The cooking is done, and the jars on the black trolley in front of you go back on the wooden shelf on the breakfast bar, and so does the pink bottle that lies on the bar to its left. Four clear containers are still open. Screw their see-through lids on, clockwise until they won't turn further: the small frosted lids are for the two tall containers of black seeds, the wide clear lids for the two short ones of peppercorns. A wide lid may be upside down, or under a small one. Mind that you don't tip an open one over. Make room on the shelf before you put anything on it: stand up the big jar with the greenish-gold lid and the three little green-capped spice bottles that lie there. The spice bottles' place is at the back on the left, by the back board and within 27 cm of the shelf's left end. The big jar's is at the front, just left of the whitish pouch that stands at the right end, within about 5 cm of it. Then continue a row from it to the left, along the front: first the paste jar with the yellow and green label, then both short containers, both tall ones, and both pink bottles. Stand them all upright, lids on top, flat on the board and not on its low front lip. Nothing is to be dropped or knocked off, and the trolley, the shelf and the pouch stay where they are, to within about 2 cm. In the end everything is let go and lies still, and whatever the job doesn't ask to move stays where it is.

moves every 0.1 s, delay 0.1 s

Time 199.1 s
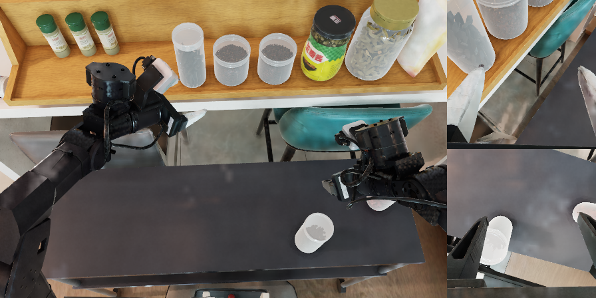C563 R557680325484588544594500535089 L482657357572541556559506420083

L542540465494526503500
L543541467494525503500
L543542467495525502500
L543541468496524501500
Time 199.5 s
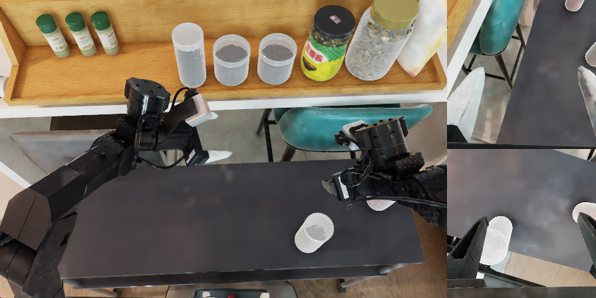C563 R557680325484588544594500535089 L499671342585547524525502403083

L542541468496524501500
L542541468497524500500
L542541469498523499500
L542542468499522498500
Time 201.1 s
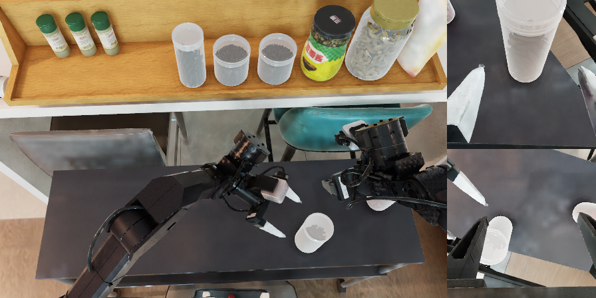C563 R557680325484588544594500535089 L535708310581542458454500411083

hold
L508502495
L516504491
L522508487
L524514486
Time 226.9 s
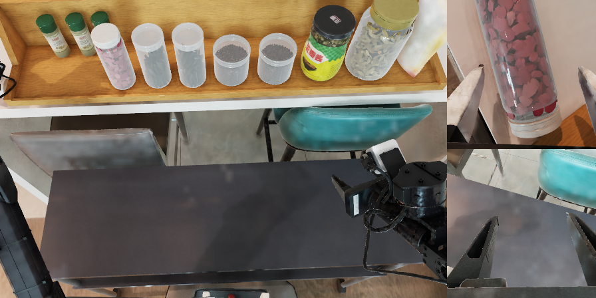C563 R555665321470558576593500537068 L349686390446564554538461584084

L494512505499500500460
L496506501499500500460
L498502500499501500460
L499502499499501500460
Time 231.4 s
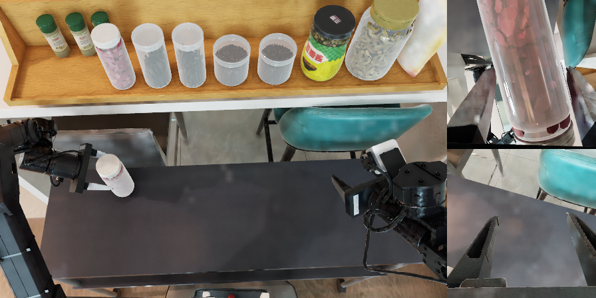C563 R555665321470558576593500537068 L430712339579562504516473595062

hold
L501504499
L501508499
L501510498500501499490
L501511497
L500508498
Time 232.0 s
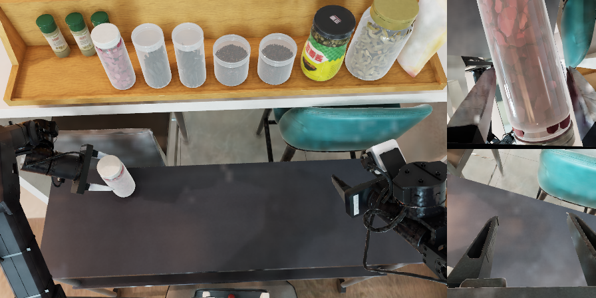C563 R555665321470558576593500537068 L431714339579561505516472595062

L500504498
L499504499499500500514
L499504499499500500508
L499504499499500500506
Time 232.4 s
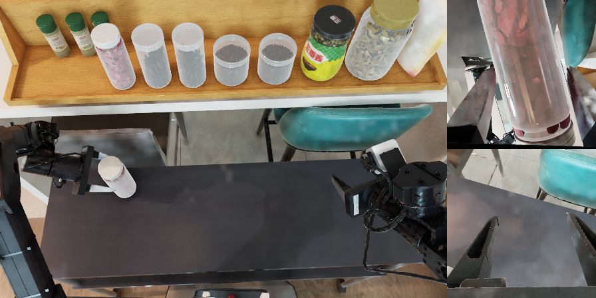C563 R555665321470558576593500537068 L431714338579561505516472595067

L499503499
L499502499
hold
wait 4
L493495499500500500513
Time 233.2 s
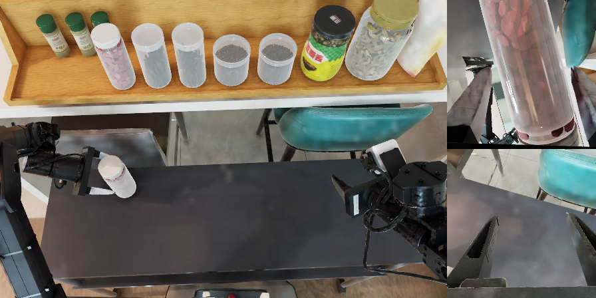C563 R555665321470558576593500537068 L431715338580560504516473595070

L487490499500500500513
L483488500500500500508
L484488502
L485489501
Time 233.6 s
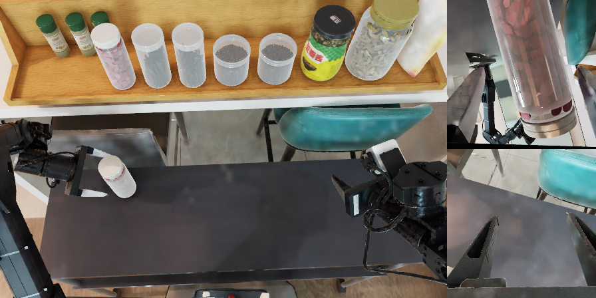C563 R555665321470558576593500537068 L427712337580560503517472595083

L485489501
L486491501496496497500
L488493501492494493500
L491496501486490487500
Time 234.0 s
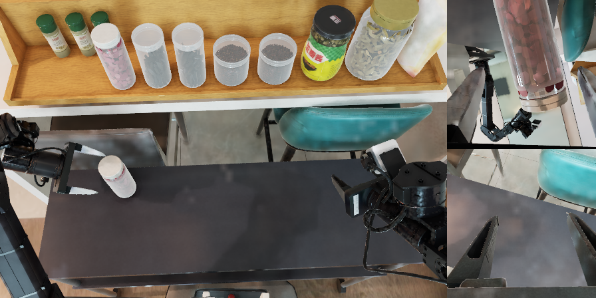C563 R555665321470558576593500537068 L422708337581558503514475596083

L493499502482488484500
L494501502484490486500
L495502502488493490500
L497500501493496495500
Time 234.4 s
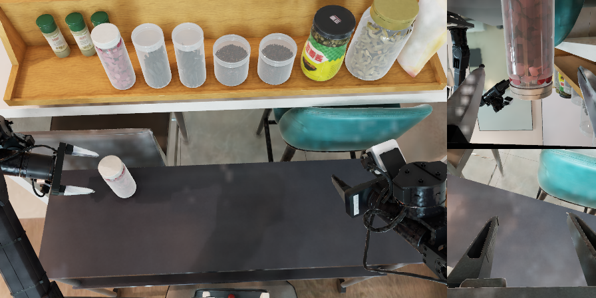C563 R555665321470558576593500537068 L420707337590543503499495600083

L498499501498498498500
L499498502
L499498501
L499498501
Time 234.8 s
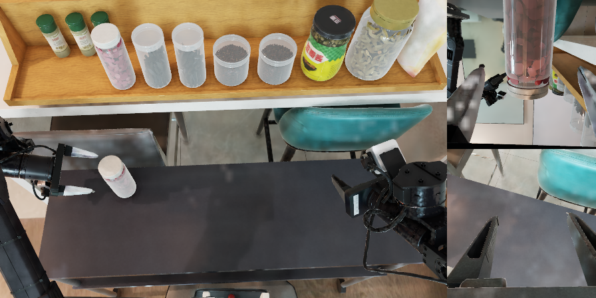C563 R555665321470558576593500537068 L420708338591540504496499600083

L499498501
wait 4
L507502502
L515505503
L522509502
L528511500
L524510499
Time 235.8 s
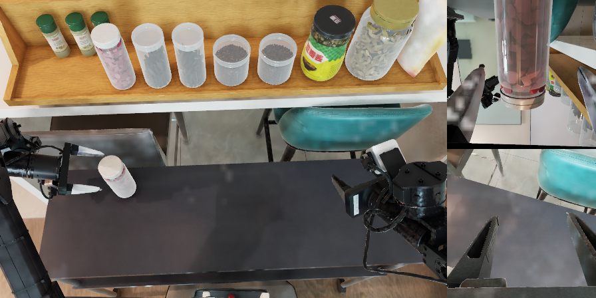C563 R555665321470558576593500537068 L424710339591540506494499600083

L520508499
L516507499
L515506499
L510504499499500500460
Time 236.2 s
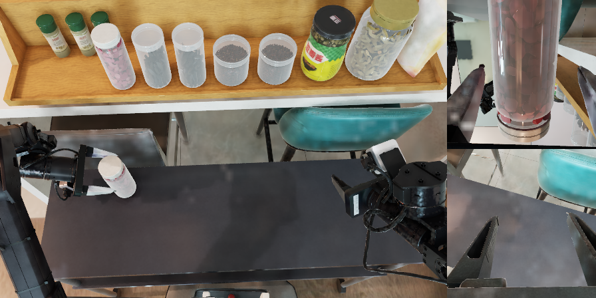C563 R555665321470558576593500537068 L431713339591540506495498600083

L505502499499500500460
L502501499500501500460
L501501499500501500460
L501501499500500500460
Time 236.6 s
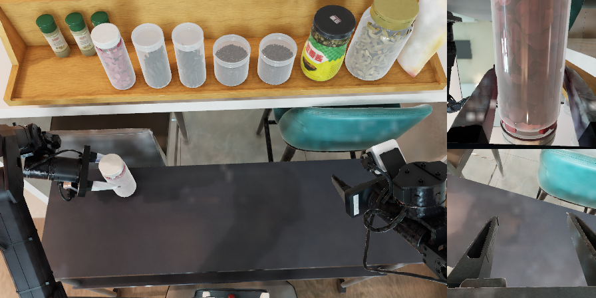C563 R555665321470558576593500537068 L433713339591540506494499600057

L501501499500500500460
hold
hold
hold
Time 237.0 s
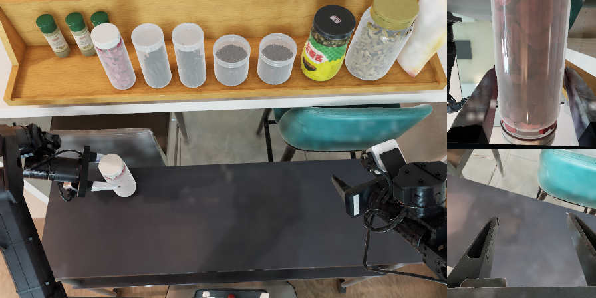C563 R555665321470558576593500537068 L433713339591540506494499600057

hold
L501490499
L501479500
L497461503497494497490
L493449508495487494490
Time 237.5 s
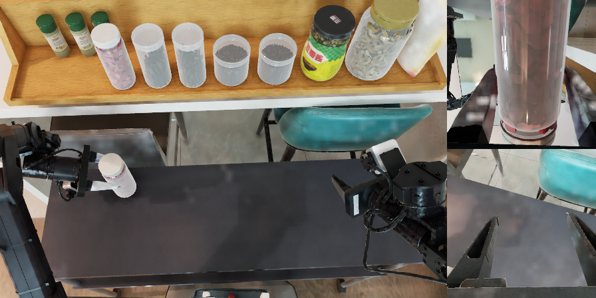C563 R555665321470558576593500537068 L434709339592539505494502600057

L488438512495483492490
L484433514496482492490
L482431518498484492490
L482431520498487491490
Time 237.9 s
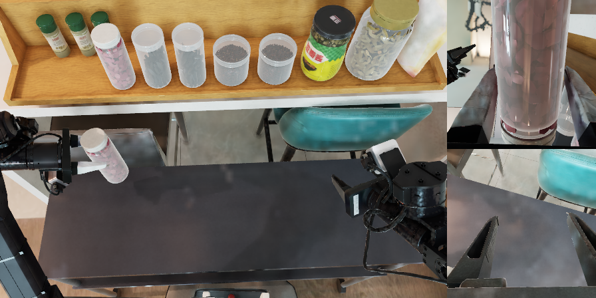C563 R555665321470558576593500537068 L430687343593531521473516595057

L481433524498489491490
L481436526499490491490
L480439528501491495490
L480442529503491498490
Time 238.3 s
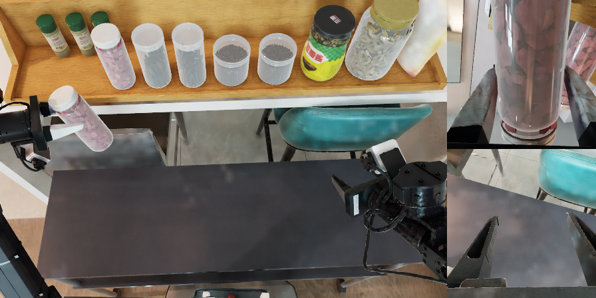C563 R555665321470558576593500537068 L424661353592521534461525589057

L483454531506490504490
L486465532509490510490
L493480539510487517490
L498489546510485521490
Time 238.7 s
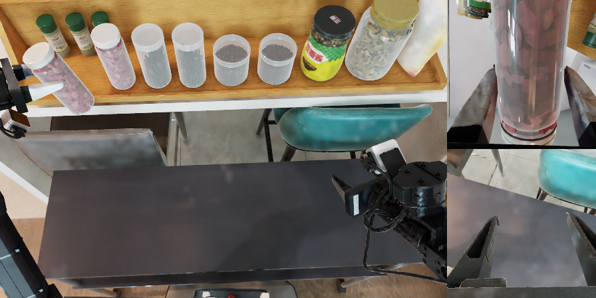C563 R555665321470558576593500537068 L417646366583526549446519582057

L509500541505487517490
L513506535502489513490
L509514523500495507490
L505517513
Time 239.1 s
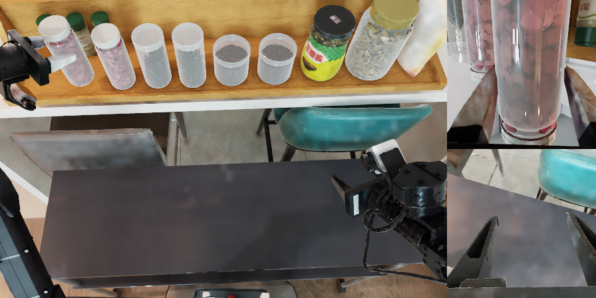C563 R555665321470558576593500537068 L420647381566540564430501571057

L500512506
L497504502
L498496500
L498494500
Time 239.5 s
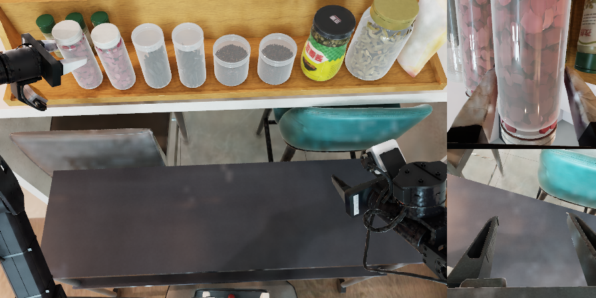C563 R555665321470558576593500537068 L422653384566542562431502572057

L498495500
L498495500
L498496500
L498497499
L499498500
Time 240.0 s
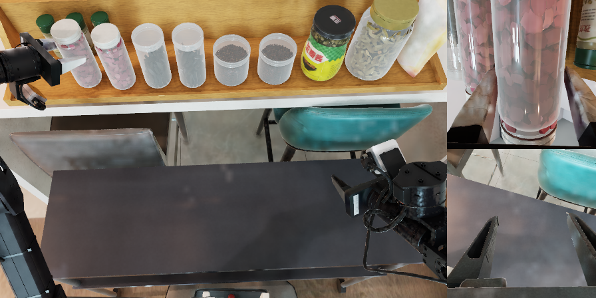C563 R555665321470558576593500537068 L421652384566541563430501572057

hold
hold
hold
hold
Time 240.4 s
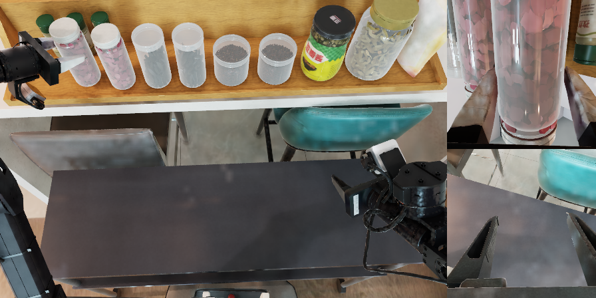C563 R555665321470558576593500537068 L421651384566541564430500572057

L500506499501500499490
L500510498502500499490
L500511495502500499490
L500508495502500499490
L500504496
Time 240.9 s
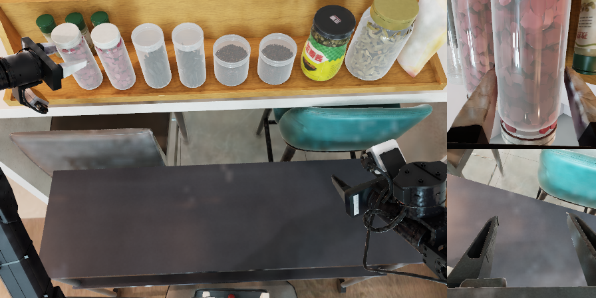C563 R555665321470558576593500537068 L421655384566538565430499572057

L500502498
L500502499500500499514
L500502500500500499513
L500503500499500500510
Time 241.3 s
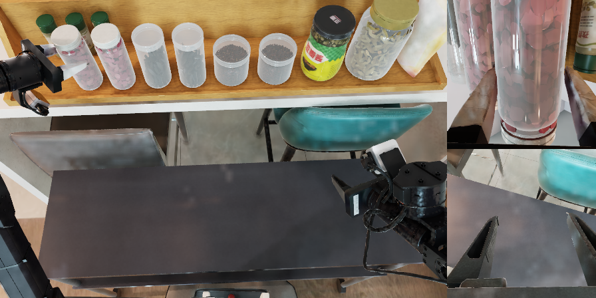C563 R555665321470558576593500537068 L421655383567536565430499572063

L500503500
L499502500
hold
hold
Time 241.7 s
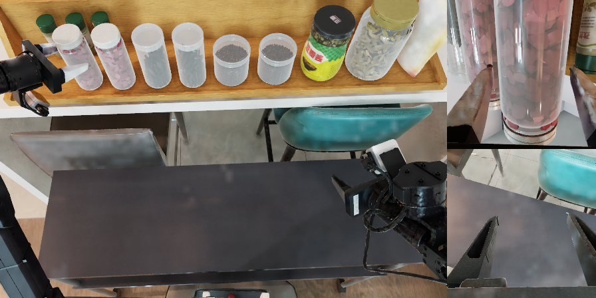C563 R555665321470558576593500537068 L421655383567536565430499572068

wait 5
L494497494
L488493487
L484490484
L485487483
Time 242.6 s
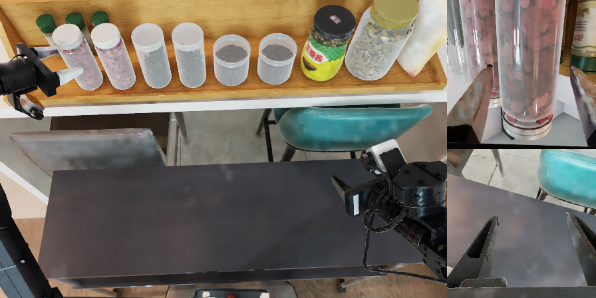C563 R555665321470558576593500537068 L418655380567538565430500572068

L485486480
L484487477
L486486466
L490485455500501500500
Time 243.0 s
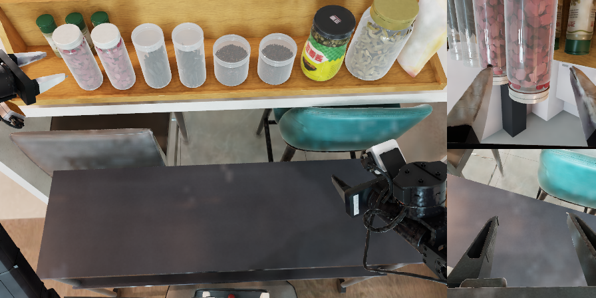C563 R555665321470558576593500537068 L411651372567537565431499572068

L493485444
L494485439
L496487443
L497488448
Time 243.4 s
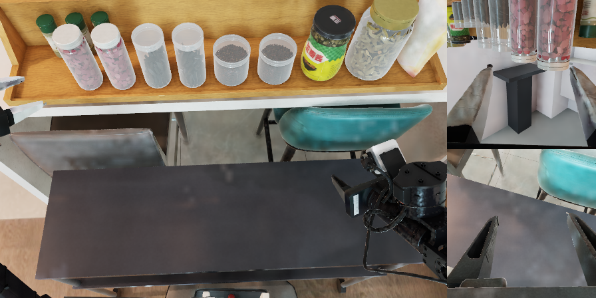C563 R555665321470558576593500537068 L407646352567538564432498573068

L498491462500498499500
L499494472500497498500
L501497485
L501499494
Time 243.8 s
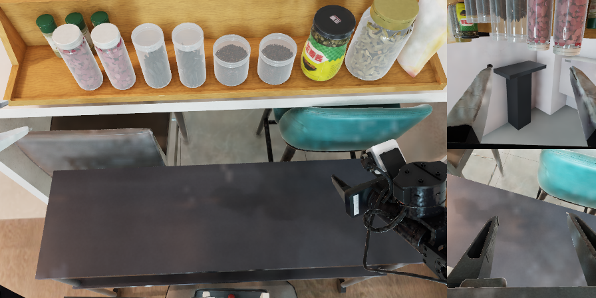C563 R555665321470558576593500537068 L406643338566537565430499571068

L501500499
L501500499
hold
hold
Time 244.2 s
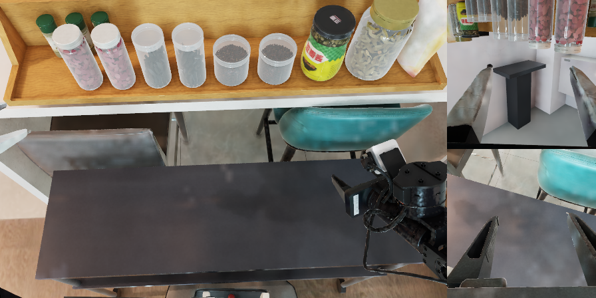C563 R555665321470558576593500537069 L406643337566537566430499571068

hold
hold
hold
hold
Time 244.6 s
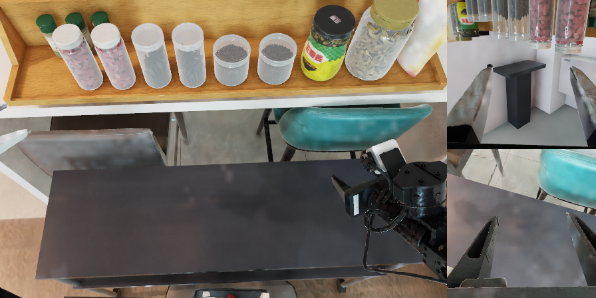C563 R555665321470558576593500537069 L406643337566536566430499571068

hold
hold
hold
hold
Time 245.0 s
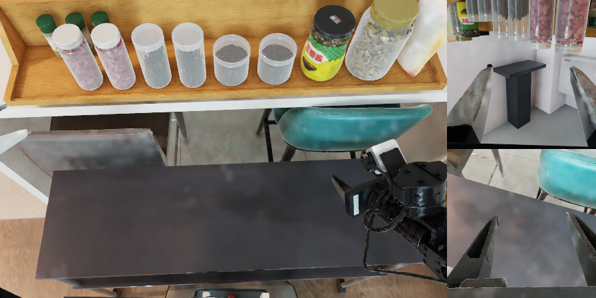C563 R555665321470558576593500537069 L406643337566536565430499571068

hold
hold
hold
hold
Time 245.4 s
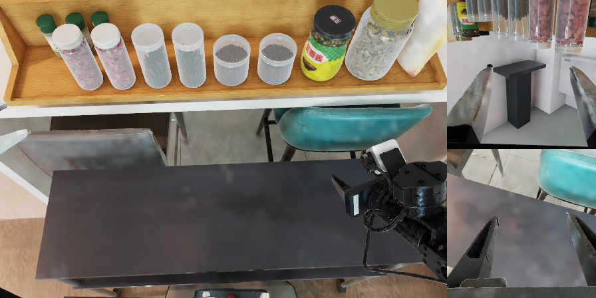C563 R555665321470558576593500537069 L406643337566536565430499571068

done
